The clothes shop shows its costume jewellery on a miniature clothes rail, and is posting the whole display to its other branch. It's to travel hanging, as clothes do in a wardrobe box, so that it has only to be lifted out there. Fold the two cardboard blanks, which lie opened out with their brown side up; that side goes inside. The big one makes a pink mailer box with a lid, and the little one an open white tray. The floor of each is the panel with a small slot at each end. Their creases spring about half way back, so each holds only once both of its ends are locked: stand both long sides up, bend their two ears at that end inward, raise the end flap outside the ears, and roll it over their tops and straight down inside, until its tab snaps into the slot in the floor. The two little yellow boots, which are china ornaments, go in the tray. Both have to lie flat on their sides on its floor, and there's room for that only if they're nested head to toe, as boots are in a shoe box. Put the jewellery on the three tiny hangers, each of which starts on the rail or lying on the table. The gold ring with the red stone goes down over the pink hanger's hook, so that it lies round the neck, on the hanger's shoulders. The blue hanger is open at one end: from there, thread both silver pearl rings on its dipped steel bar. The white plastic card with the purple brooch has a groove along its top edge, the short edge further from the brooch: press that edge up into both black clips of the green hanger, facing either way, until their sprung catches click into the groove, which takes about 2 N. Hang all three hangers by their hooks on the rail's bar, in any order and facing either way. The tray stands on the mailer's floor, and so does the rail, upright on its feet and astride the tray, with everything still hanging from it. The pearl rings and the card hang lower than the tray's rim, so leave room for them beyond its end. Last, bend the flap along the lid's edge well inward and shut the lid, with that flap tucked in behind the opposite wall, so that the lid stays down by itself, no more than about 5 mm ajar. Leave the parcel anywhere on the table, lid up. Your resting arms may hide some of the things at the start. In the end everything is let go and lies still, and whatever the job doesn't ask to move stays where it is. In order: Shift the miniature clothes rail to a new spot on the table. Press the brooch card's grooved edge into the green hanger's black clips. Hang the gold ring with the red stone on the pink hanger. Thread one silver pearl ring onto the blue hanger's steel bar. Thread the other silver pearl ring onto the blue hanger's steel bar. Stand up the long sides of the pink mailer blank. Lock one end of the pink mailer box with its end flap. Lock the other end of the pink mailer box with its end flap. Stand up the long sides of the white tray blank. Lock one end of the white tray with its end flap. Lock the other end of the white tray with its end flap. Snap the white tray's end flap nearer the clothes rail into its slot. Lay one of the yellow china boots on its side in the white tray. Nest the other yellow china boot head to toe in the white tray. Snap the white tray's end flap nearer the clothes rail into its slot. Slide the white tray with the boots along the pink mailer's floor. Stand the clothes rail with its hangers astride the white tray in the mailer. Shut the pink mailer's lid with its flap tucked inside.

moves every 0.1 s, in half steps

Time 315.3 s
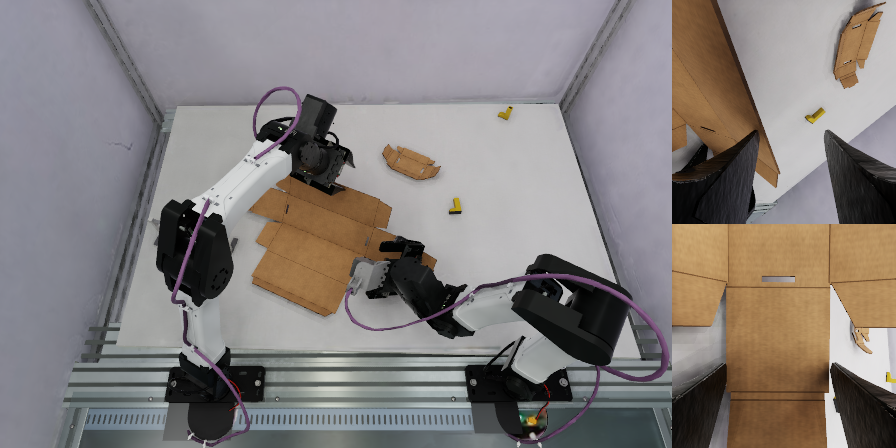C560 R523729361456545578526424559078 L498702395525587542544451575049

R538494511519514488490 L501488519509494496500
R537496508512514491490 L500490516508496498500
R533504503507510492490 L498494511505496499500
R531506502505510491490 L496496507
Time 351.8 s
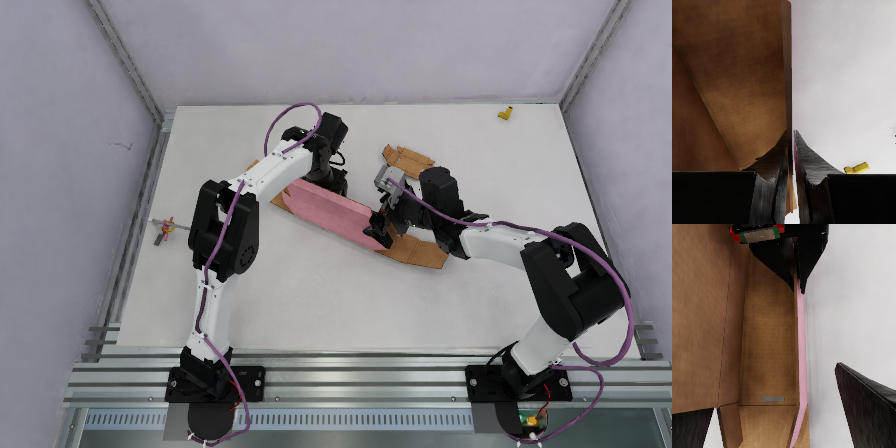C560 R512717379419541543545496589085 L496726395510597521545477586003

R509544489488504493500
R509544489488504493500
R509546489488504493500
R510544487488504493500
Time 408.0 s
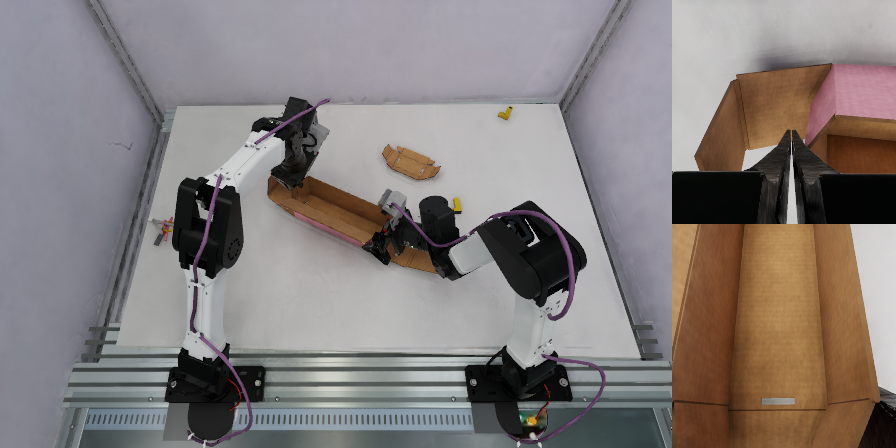C560 R512735377417535544547501588078 L466724405501593536587517454000

L528512477
L533514475496502495500
L537514473494502494500
L533514475494502494500
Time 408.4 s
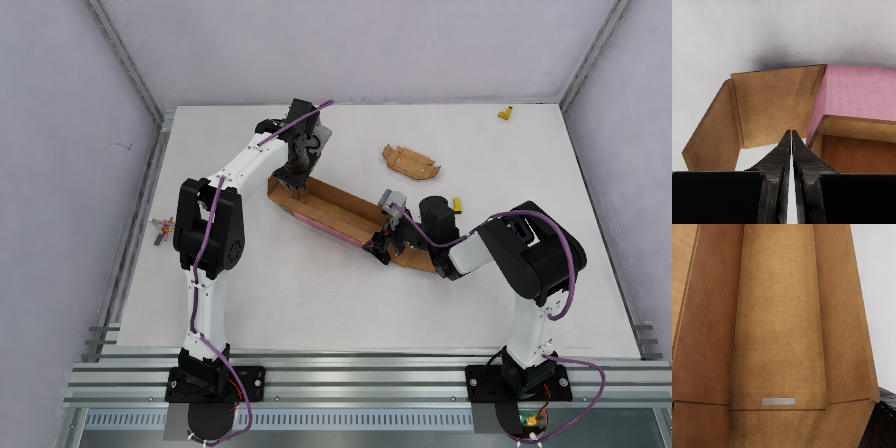C560 R512735377417535544547501588078 L467724404500593537587518454000

L527514478494502494500
L521514480494502494500
L518514481494502494500
L518514481493502496500
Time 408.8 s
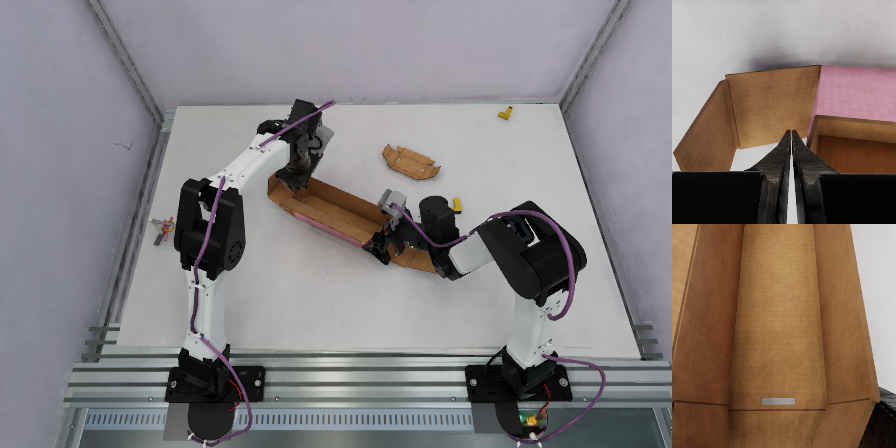C560 R512735377417535544547501588078 L469724404501593537587518454000

L518514481493502496500
L517514482493502496500
L515514483493502496500
L512512484493500496500
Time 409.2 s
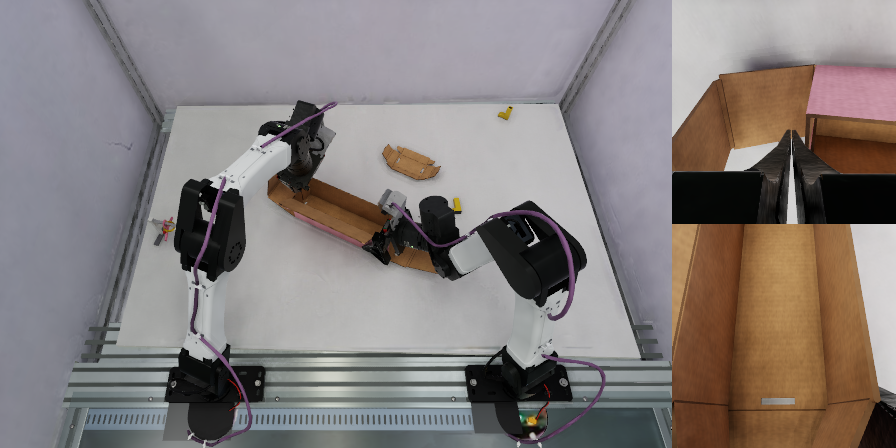C560 R512735377417535544547501588078 L470724403501593537587518454000

L508512486493500496500
L506512490495500497500
L504510489494502499500
L502510492
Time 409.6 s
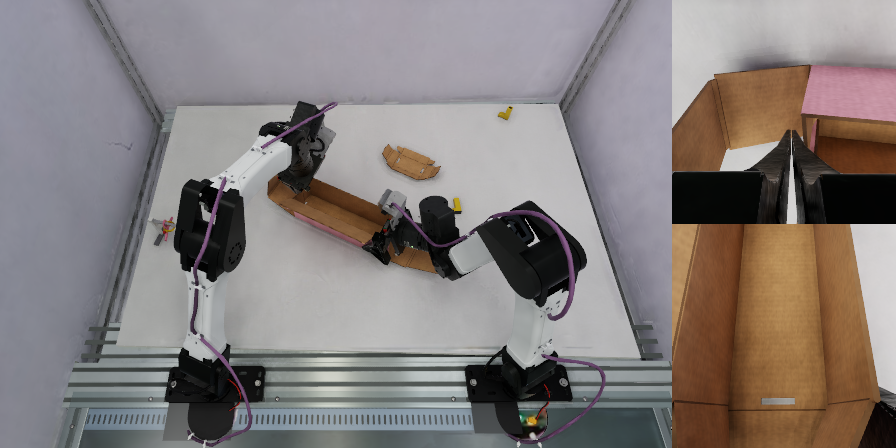C560 R512735377417535544547501588078 L470725402502593537587516454000

L502510492494502499500
L502508492
L502508492
L502508492
L502508492
L502508492
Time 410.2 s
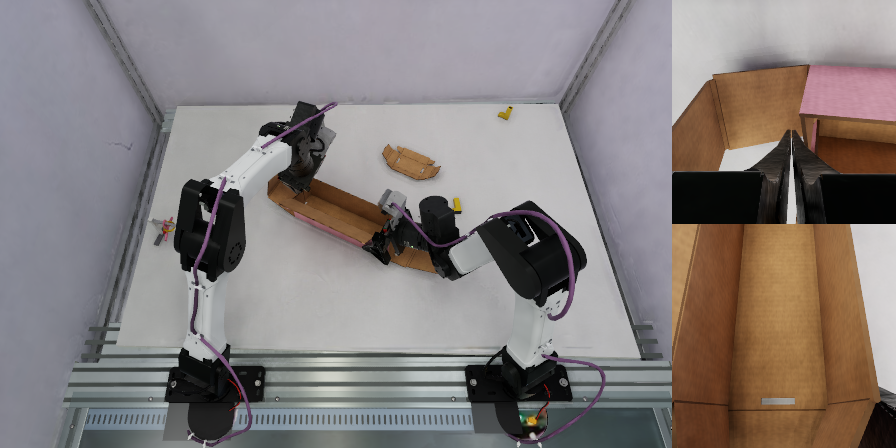C560 R512735377417535544547501588078 L471725402502593537587516454000

L501508494
L500508496
L500506496
L499506497
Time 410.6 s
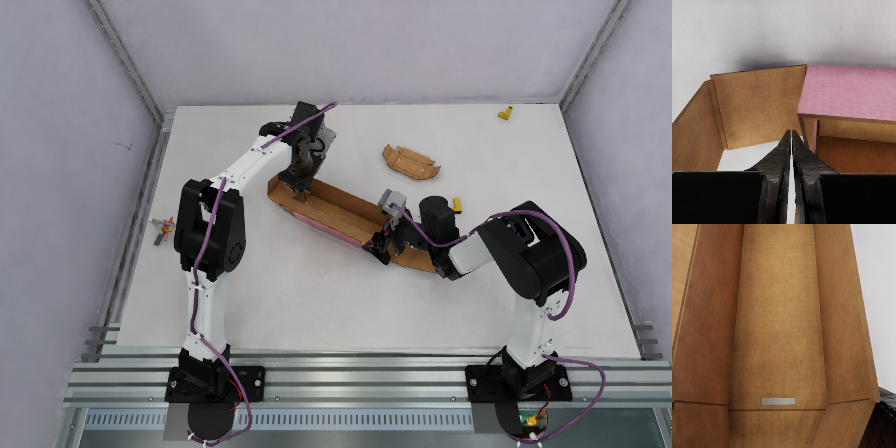C560 R512735377417535544547501588078 L471725402503593537587515454000

L499506497
L499506497
L498506499
L498506499
L498506499
L498506499
L498506499
L498506499
L498506499
L504506498
L509506496496500502500
L514506496
L517508494495500504500
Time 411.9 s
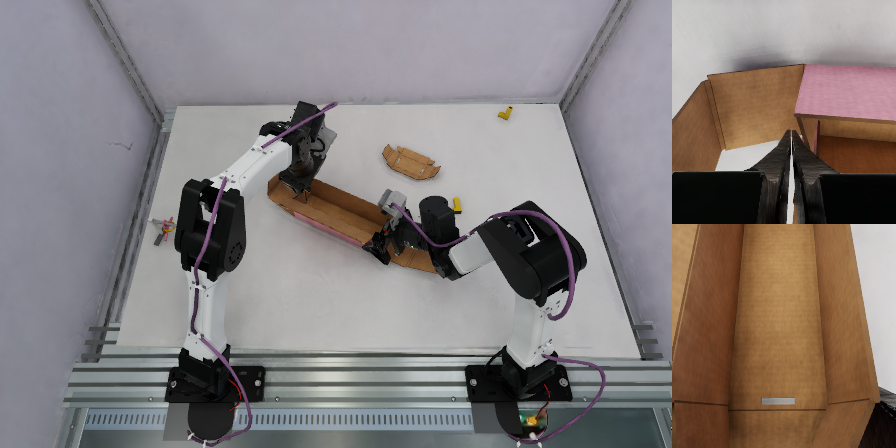C560 R512735377417535544547501588078 L471725402504593536587514453000

L516506496
L513506498
L495494509
L477484519506498501500
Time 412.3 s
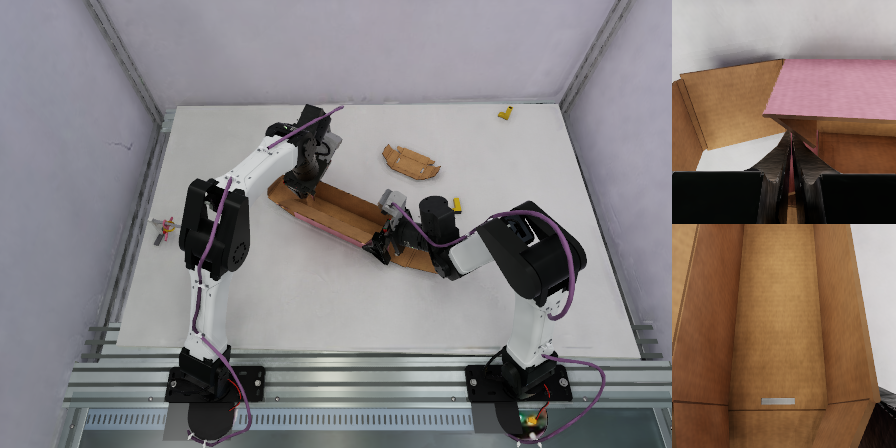C560 R512735377417535544547501588078 L474726399504595531587512451000

L466462526510496499500
L461444531514498496500
L460418530517498494500
L459394531522498494500
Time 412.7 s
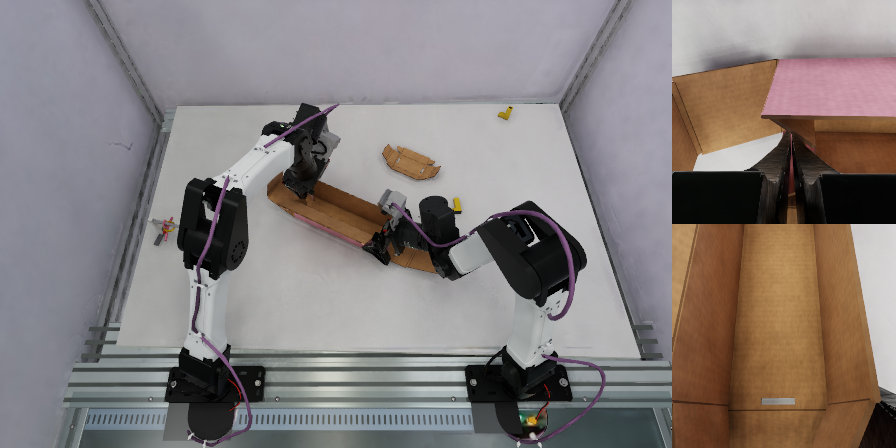C560 R512735377417535544547501588078 L474726398509595529587507451000

L458370533527498493500
R502500504 L459350539531498490500
R504502505 L459366543534496494500
R505506503 L455392545532494500500
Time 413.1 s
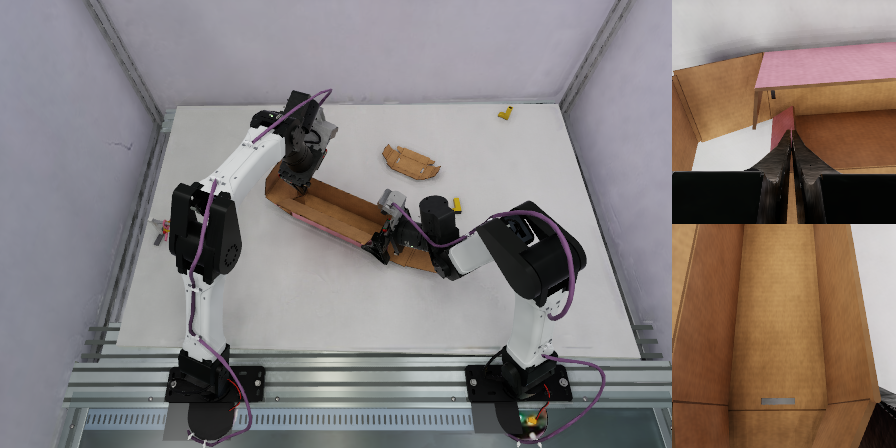C560 R511733377416533543546500589078 L476716397518594528586498449000

R504508500 L449422544528492507500
R505508499 L447436548528492512500
R504508498 L446438552531492511500
R502508497 L446436557532492512500
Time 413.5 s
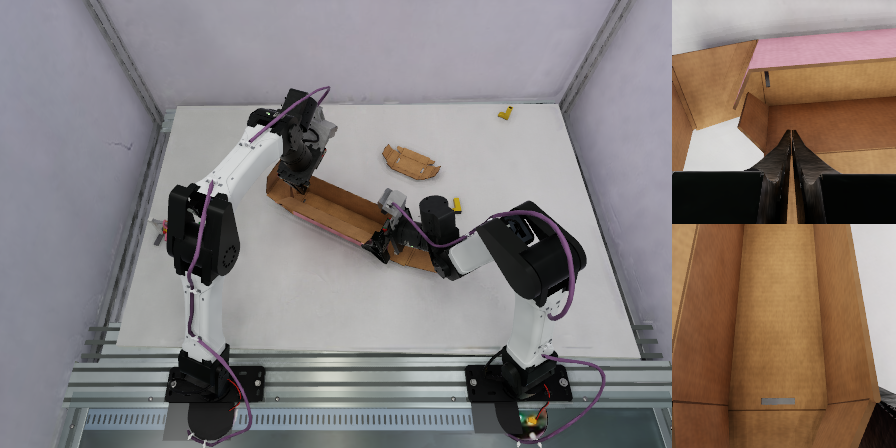C560 R511733377417533545547499588078 L475714396520594527586497449000

R502508497 L449438556531490511500
R502508497 L460446548529492510500
R502508497 L473466535522494510500
R500506496 L484490519513496510500
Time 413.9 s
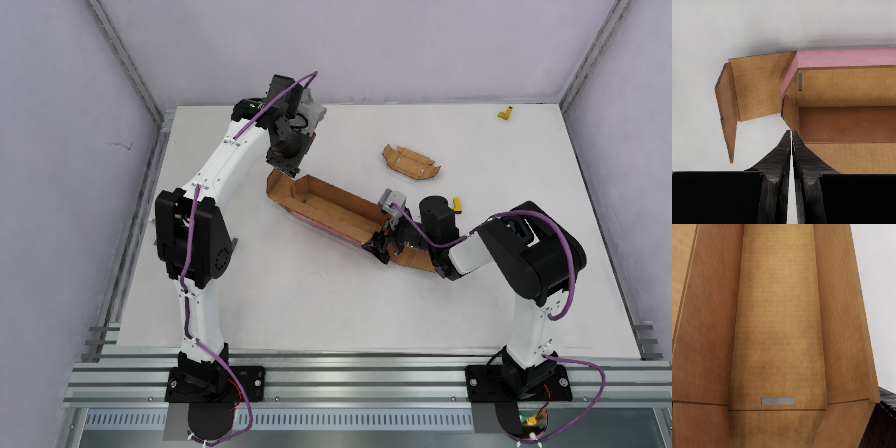C560 R511734377417534544547500588078 L470705402518590539587504451000

R500504496 L490508508504496509500
L496516502499498506500
L499518497
L503518495
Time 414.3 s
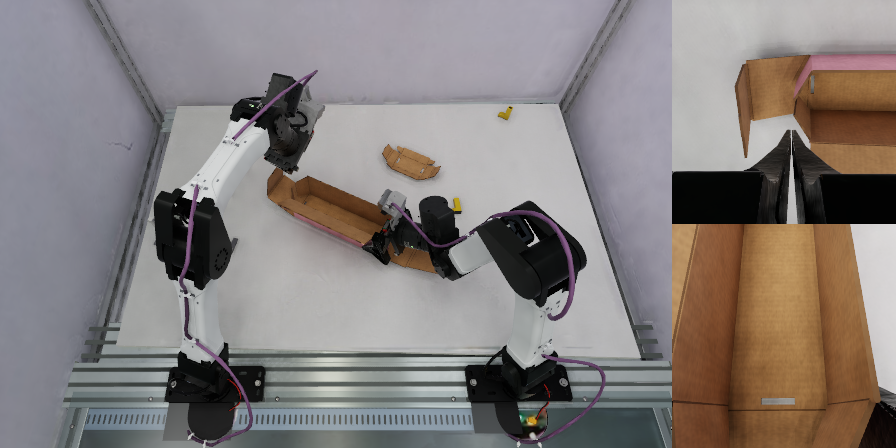C560 R512734377417534544547500588078 L469705403514590542588508453000

L506516494
L506516494
L503516495
L500516496
L500516496
L500514496
L500512496
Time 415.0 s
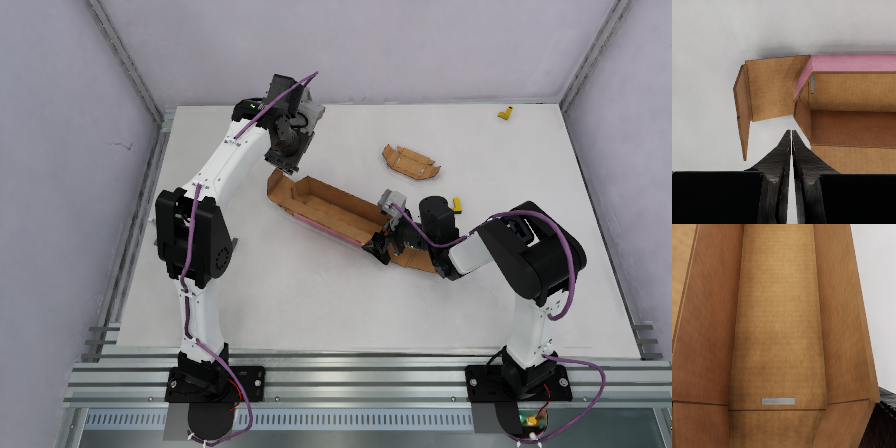C560 R512734377417534544547500588078 L469706403514590541588508453000

L500506496
L500502496
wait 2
L492474502503500488500
L484446504506500478500
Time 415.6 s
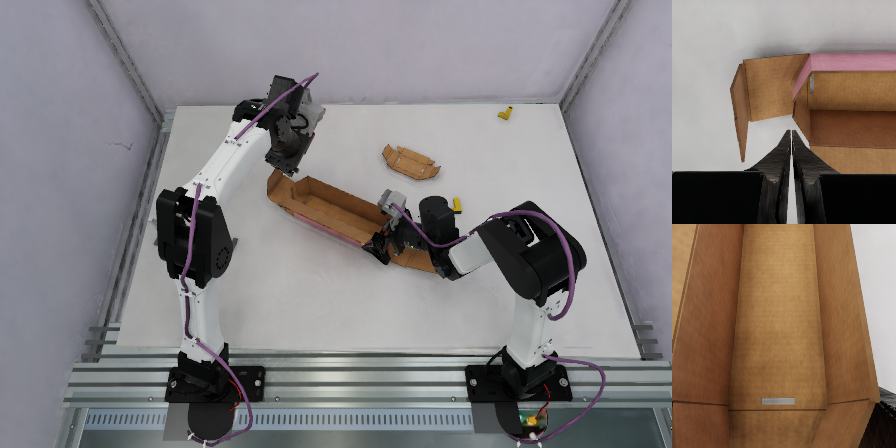C560 R512734377417534544547500588078 L469707403515590540588507452000

L462446517507500469500
L435446532508498463500
L443446529510500471500
L445446535513502470500
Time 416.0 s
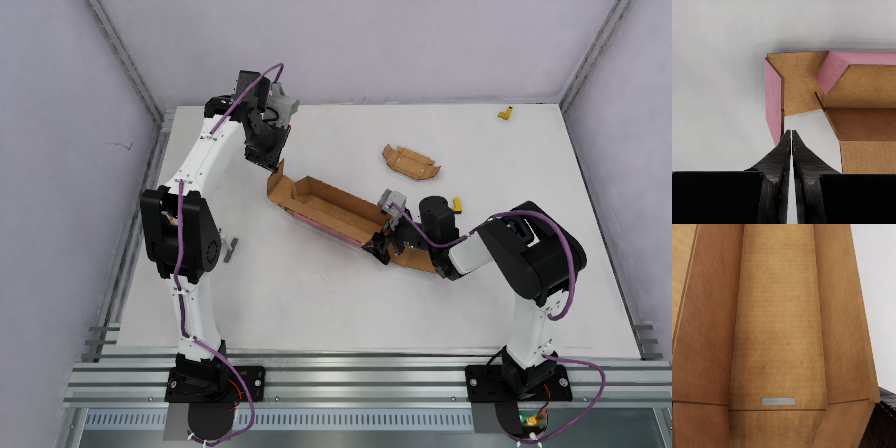C560 R512734377417534544547500588078 L458707406524589538590494458000

L452448539516508468500
L469448537517510471500
L465470540513506466514
L466494543507504460506
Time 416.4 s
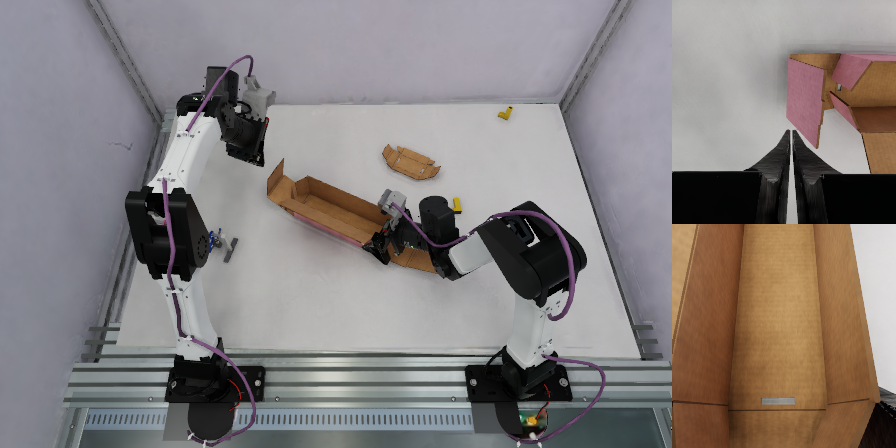C560 R512734377417534544547500588078 L452704408533586540589486458000

L477528540500506452506
L478552538496506447500
L490532529501506459500
R500502500 L501532522499506458500
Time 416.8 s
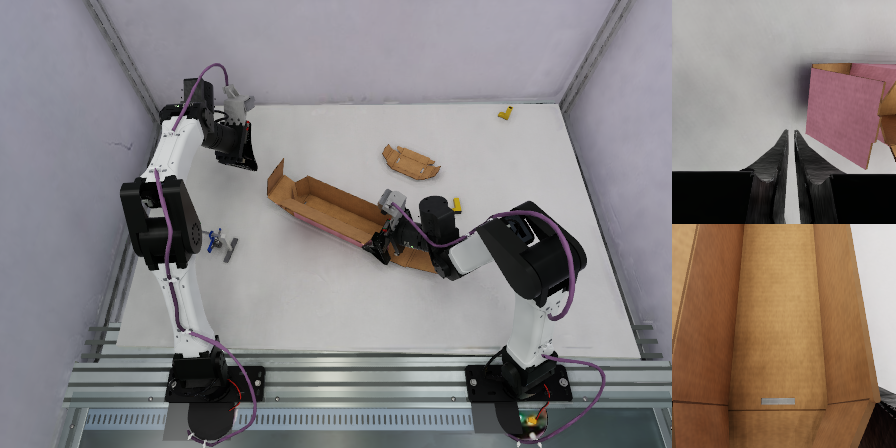C560 R512734377417534544547500588078 L445714413549579536585465462004

R500502500499498497500 L510536515497508457500
R500504500499498495500 L516550512492508454500
R500506500497498494500 L513566505487506455500
R499506502497500494490 L516568500484506456500
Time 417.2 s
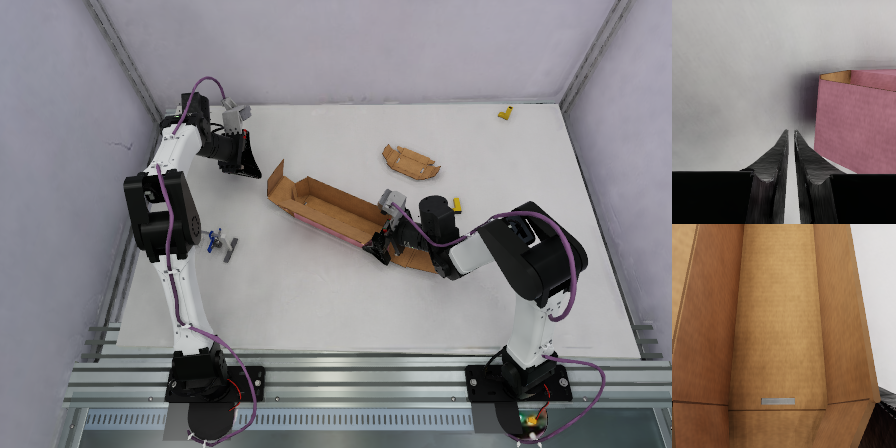C560 R512734377417535544547501588078 L446725414562572530577448464004

R500506504496500491504 L523558497486506457500
R501508503496500491500 L538530490486508464500
R501508503497500494500 L548506486488510472500
R502512501497500494500 L541482489495508481500
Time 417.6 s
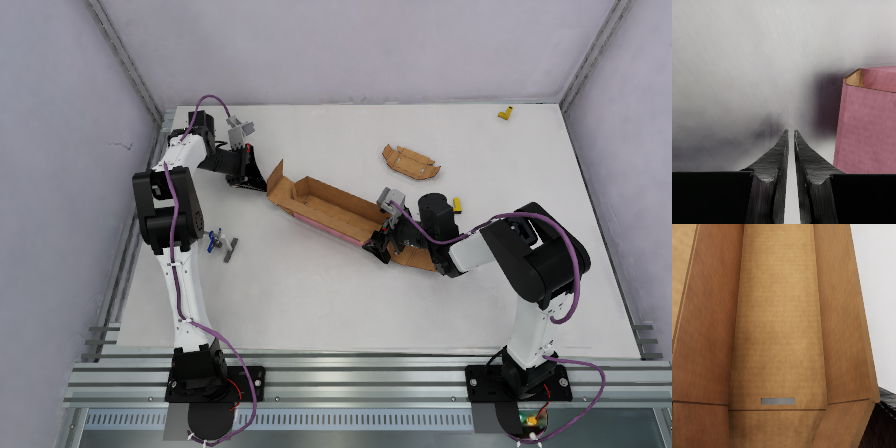C560 R512734377417536543547501588078 L448734412571567523570437468004

R502512501497500494500 L544468489496510484500
R502512501499500495500 L548468486495510485500
R503512499 L549468484492510486500
R504512498 L546470485493510489500
